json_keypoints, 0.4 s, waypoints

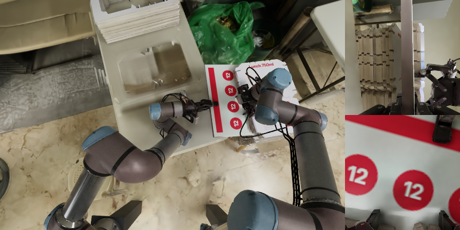R 635 -328 108, 0 13 -99, 94 35 4, 88. L 631 -197 118, 20 -96 -18, 2 -18 98, 17. Camera 325 -28 1036, 26 4 -96, 4 -100 -3
{"right": {"points": [635.7, -343.7, 226.8, 584.8, -346.6, 105.6, 685.6, -309.4, 110.1]}, "left": {"points": [607.3, -81.8, 139.7, 631.6, -200.7, 136.6, 630.7, -194.2, 100.2]}}

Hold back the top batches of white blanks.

{"right": {"points": [640.6, -383.0, 221.0, 589.3, -386.4, 99.9, 690.4, -349.8, 103.9]}, "left": {"points": [608.5, -79.0, 142.9, 632.4, -196.4, 131.3, 631.9, -192.9, 111.6]}}
